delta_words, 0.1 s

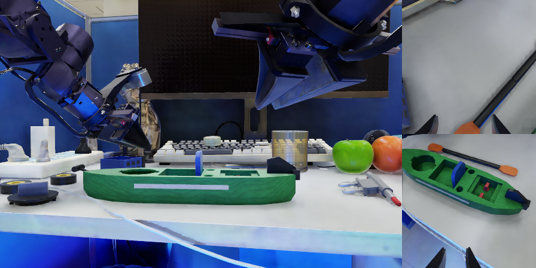R 67 -20 289, -30 58 75, 93 0 38, 17. L -110 39 536, 60 59 54, 68 -2 -73, 43. Camera 111, 0 4 100, 100 0 0

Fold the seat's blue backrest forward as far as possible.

R right 0 close 1 L right 25 up 14 near 19 tipaway 1 cw 8 tipright 1 close 12
